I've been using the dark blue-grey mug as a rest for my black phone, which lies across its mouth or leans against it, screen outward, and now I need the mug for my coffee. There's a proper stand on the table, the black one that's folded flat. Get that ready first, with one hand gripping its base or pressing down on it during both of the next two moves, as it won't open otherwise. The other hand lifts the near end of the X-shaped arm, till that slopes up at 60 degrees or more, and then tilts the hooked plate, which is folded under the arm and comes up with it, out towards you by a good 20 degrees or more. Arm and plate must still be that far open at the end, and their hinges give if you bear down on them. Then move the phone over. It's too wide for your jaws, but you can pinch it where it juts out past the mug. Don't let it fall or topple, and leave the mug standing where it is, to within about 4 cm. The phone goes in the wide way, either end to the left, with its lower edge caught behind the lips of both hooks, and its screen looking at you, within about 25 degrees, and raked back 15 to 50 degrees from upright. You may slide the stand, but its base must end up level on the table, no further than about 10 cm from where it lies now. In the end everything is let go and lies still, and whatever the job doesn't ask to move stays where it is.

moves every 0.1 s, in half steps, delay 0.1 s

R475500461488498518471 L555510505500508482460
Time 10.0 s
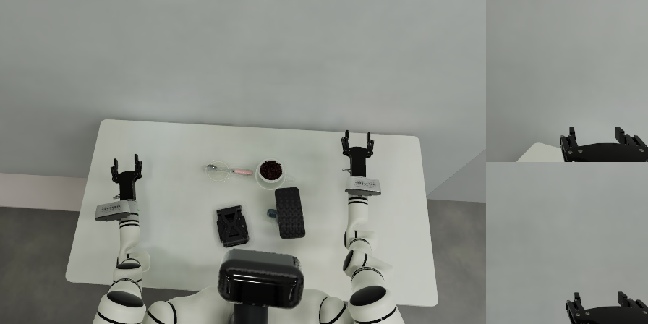C566 R591794399509494599600505492062e572756286 L406804383484500599598485515063e430757281

R448502422474496537471 L610522509500514464460
R433504381464502551481e463548247 L618514510494524466460
R414492359460504565500e490514255 L590500507491530473470
R393486346457502576500e516486281 L526486479485534490482
R390494338453500576500e538464312 L509492457476540505500
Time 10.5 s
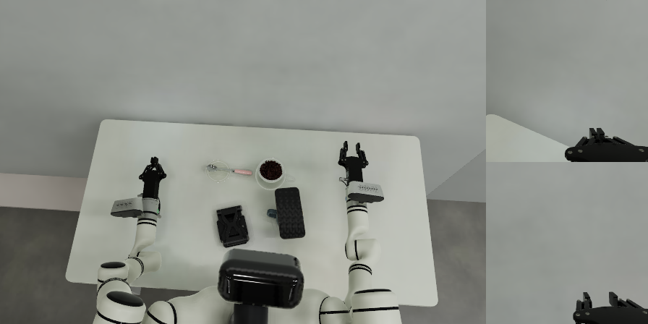C566 R583794387504511599597523493034e571762258 L430807384505507600592462498002e420752281

R400506341452498570500e554450350 L508496433473540509500
R426510358456498556500e562444394 L518498419471540514500
R456510384462498539500 L539506405469540514500
R452508399466498538500 L542504400469538514500
R435516411469496540500 L554508399472540516500
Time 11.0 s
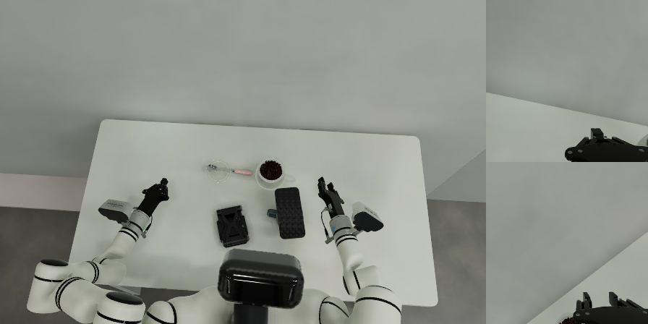C566 R560794355487543589573565479034e582753230 L440809363539534586589464473000e395731279

R424524421469496540500 L559508404476542517500
R409532430469496542500 L566512413480542519500
R400536438469496542500 L567516421484544520500
R398538442469496542500 L567524436489546522500
R397536444471496542500 L564528450493548523500
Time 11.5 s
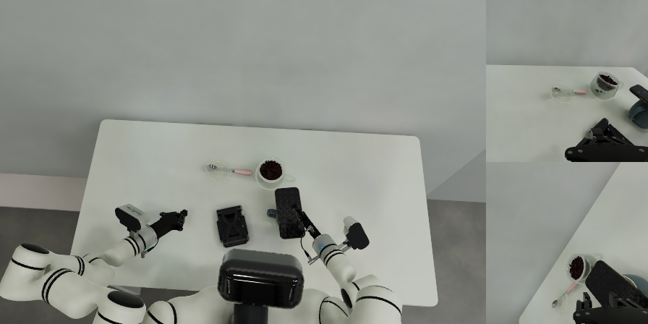C566 R538801337464557574545580460034e587748226 L457813339559557557580470447000e390717285

R393544445471496542500 L563530470499546524500
R389546449471496542500 L560534481503546524500
R389558463478496533500 L558538493507546523500
R388572473483498526500 L555540507511546525500
R393584483488500520500 L557536521513544525500
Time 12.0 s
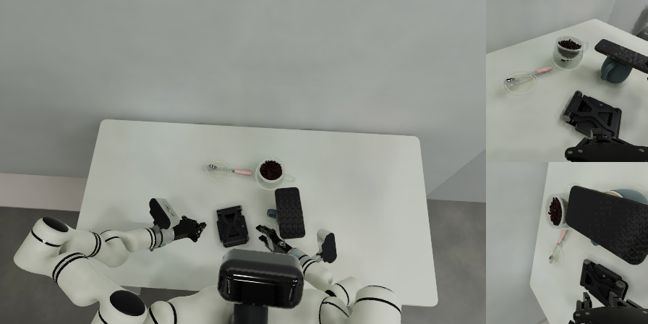C566 R510815323442558558520579441034e586752232 L471823333563571532557487419000e399715298

R400592490492500515500 L558536527515544524500
R441552499495500509500 L539518519512526515500
R478510505 L521504506504510503500
R497496506 L500504496
hold
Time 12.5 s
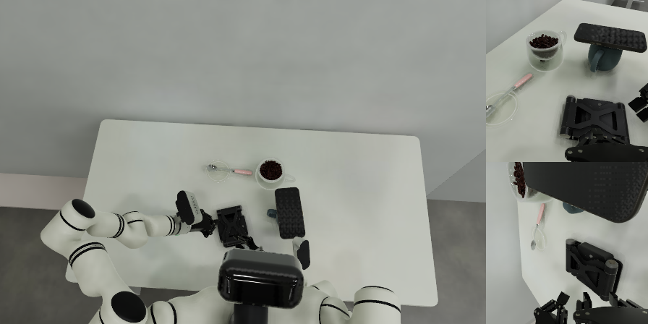C566 R495829321438556554513576437034e578758239 L479829336560577524538500407000e409716307

L502498504
L502498502
hold
hold
hold
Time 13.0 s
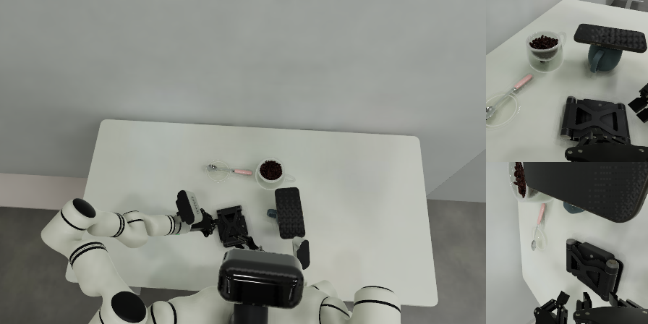C566 R495829321438556555513576437034e578758240 L479828337560576524537500407000e410716308

hold
L500506500
L502512500
L506514499
L508514497
L506514497
L506512499
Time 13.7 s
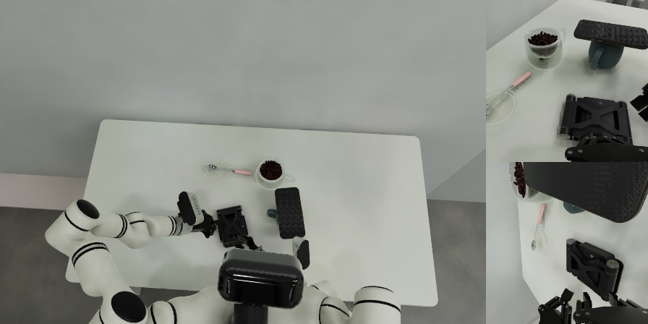C566 R495829321438556555513576437034e578758240 L480831336560577524538500407000e411718308

L506514499
L506514497
L506514497
L506514497
L506514499
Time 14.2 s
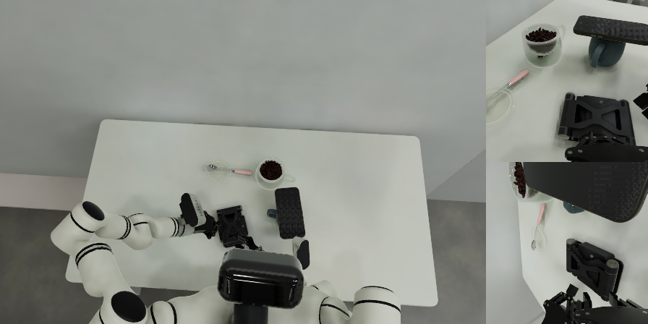C566 R495829321437556555513576437034e578758240 L481834336560577524537500407000e413721308

L506514497
L504514498
L504516498
L502514500
L504510498
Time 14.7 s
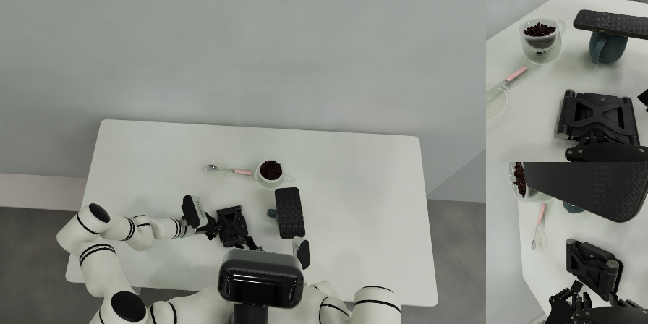C566 R495829321437556555513576437034e578758240 L482838336560577524538500407000e415724307

L502510498
L502510500
L500510500
L502508500
L500510498
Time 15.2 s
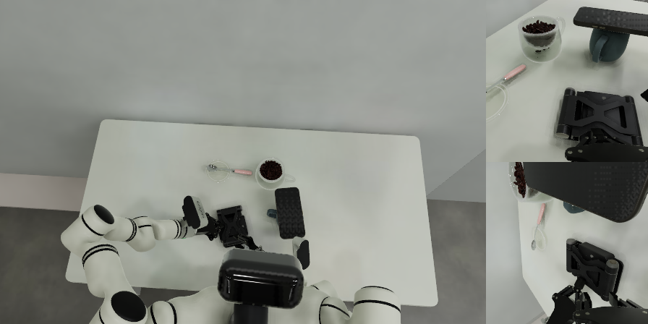C566 R495829321437556555513576437034e578758240 L483840337560576524538500407000e416726307

L500500500
L500500500500500500500
hold
hold
L496504497
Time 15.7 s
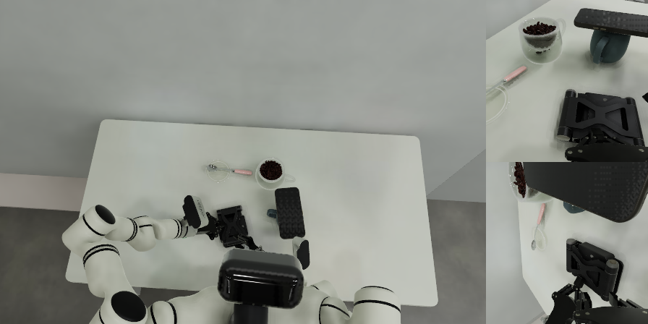C566 R495829321437556555513576437034e578758240 L483840337560576525538500407000e417727307

L491508495
L490510497
L485514496
L481516494
L479518492
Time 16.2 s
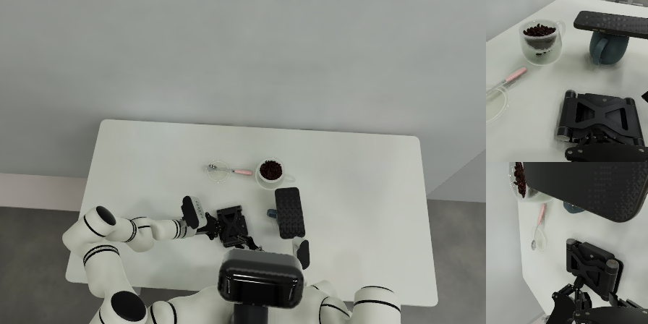C566 R494829321437556555513576437034e578758240 L483840337562574525537500407000e417727307

L481518492
L481518492499500506500
L481518492499500506500
L481518492497500506500
L481518492497500506500
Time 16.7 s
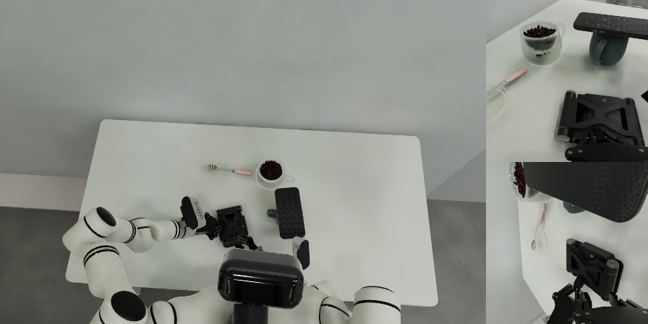C566 R494829321437556555513576437034e578758240 L483840337563573525537500407000e417728307

L481518492499500508500
L481518492499500508500
L479518492497498506500
L479518492497498506500
L479518490499500506500
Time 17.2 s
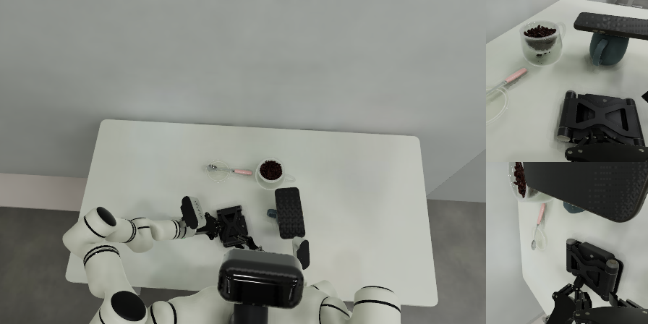C566 R494829321437556555513576437034e578758240 L483840337563573525537500407000e417728307

L479518490499500506500
L479518492497500506500
L481518492497500506500
L481518492499500508500
L481518492499500508500
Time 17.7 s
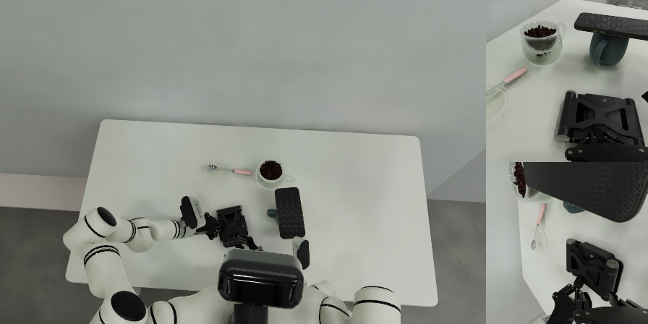C566 R494829321437556555513576437034e578758240 L483840337563573525537500407000e417728307

L479518490497498506500
L479518490497498506500
L481518490497500506500
R494512499 L485514494497500506500
R486524498502498500500 L491508495499500508500
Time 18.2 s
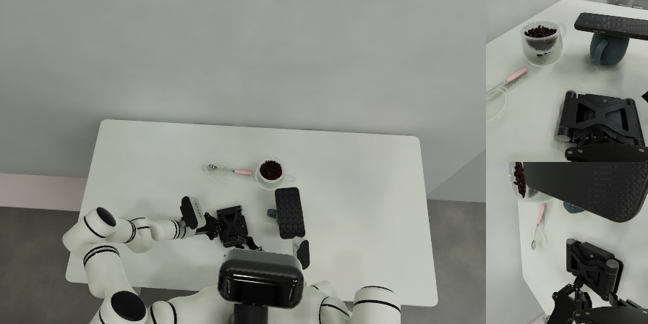C566 R494829321438556555513576437034e578758240 L483840337563573525538499407000e417728307

R482528498 L496504497499500508500
R484526500 L500498498
R484526500 L496496497
R486524500500498500500 L491496493
R490512501 L492498497
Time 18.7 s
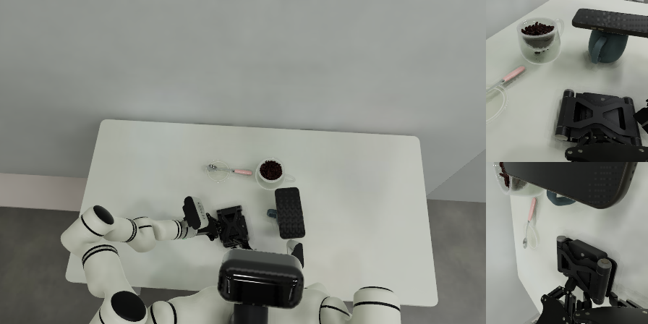C566 R491837320437556554514577437034e576760245 L483839336561576524537500407000e416726307

R493508505 L494502499
R491510507 L496504500
R493506505 L498502500
R493502507 L498504498
R495502509 L494508497
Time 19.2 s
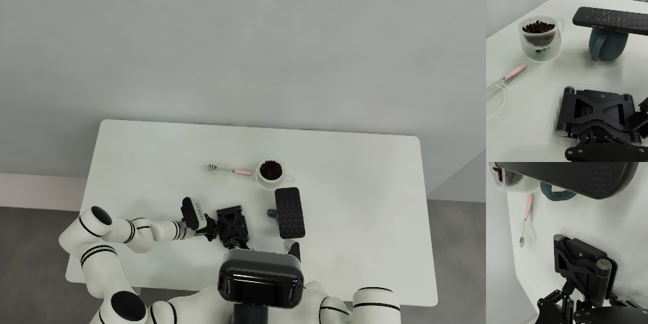C566 R489839321437556554514577438034e575761248 L482840336560576525538500407000e415726306

R497500508 L494508497
R497500508 L489512495
R497502508 L485514494
R499500508 L481518492
R500500504 L481516492
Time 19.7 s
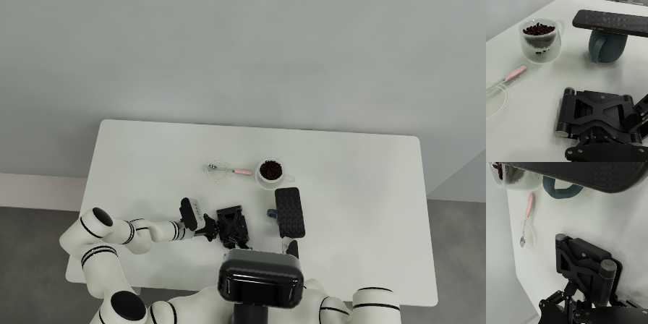C566 R488839323437555554514577438034e574762250 L482840336562574525537500407000e415727306

L483516492
L481516492497500504500
L481516492497500504500
L483516492499500506500
L483516492499500508500
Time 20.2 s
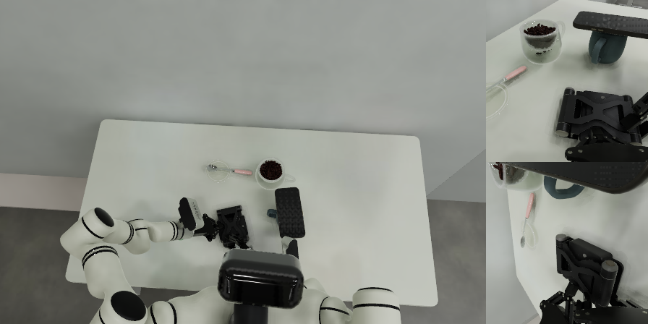C566 R487839323437555554514577438034e574762250 L482840336563573525537499407000e416728306

L483518492497500506500
L483516492497500506500
L483516492499500506500
L483516492499500506500
L483516492497500506500
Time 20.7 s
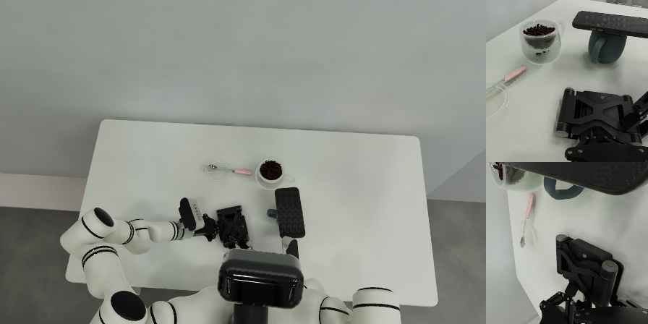C566 R488839323437555554514577438034e574762250 L482840336563573525537500407000e416728306

L483516492497500506500
L483516492499500506500
L483516492499500506500
L483516492497498506500
L483516492497498506500
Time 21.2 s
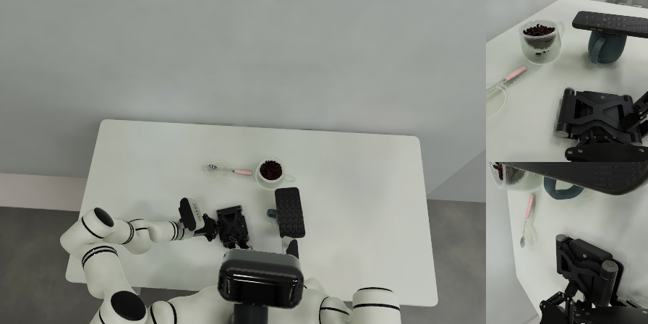C566 R488839323437555554514577438034e574762250 L482840336563573525537500407000e416728306

L483516492499500506500
L483516492499500506500
L481516492497500506500
L481516492497500506500
L483516492499500506500
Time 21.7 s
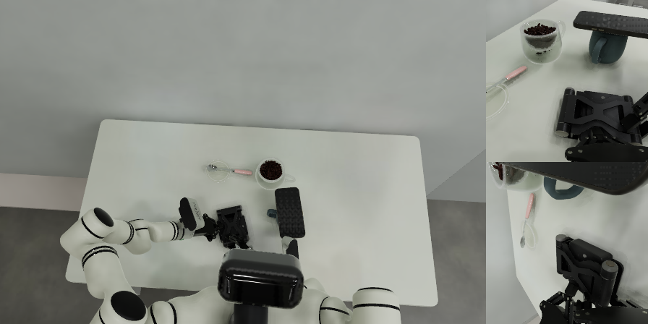C566 R488839323437555554514577438034e574762250 L482840336563574525538499407000e416728306

L483516492499500506500
L483516492497500506500
L483516492497500506500
L483516492499500506500
L483516492499500506500
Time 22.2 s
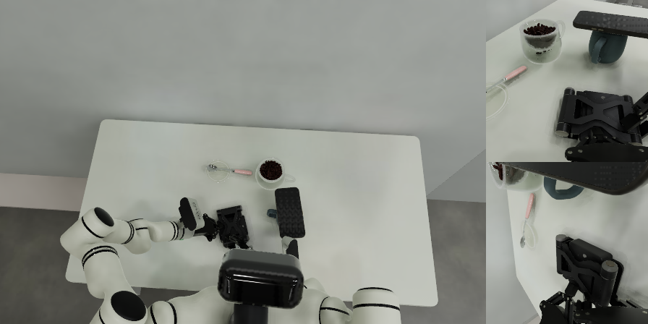C566 R488839323437555554514577438034e574762250 L482840336563574525537500407000e416727306

L483516492497500506500
L483516492497500506500
L483516492499500506500
L483516492499500506500
L483516492499498506500
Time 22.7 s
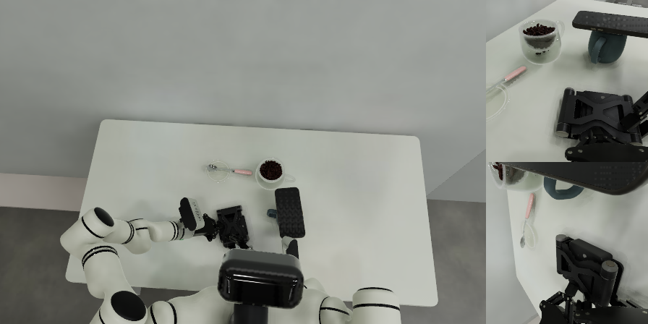C566 R488839323437555554514577438034e574762250 L482840336563574525537500407000e416728306

L483516492497500506500
L481516490497498504500
L483516492499502506500
L483516492497500506500
L483516492499500506500
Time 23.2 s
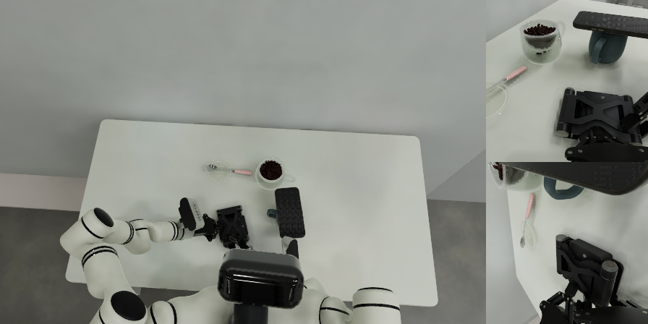C566 R488839323437555554514577438034e574762250 L482840336563574525538499407000e416728306

L483516492499500506500
L483516492497498506500
L483516492497500506500
L483516492497500506500
L483516492499500506500
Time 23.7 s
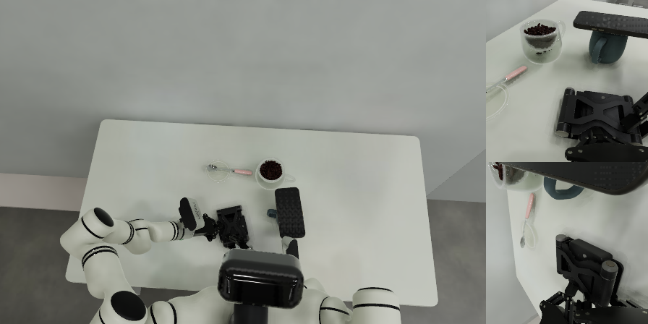C566 R488839323437555554514577438034e574762250 L482840336563574525538499407000e416728306

L483516492499500506500
L483516492497500506500
L483516492497500506500
L483516492499500506500
L483516492499500506500
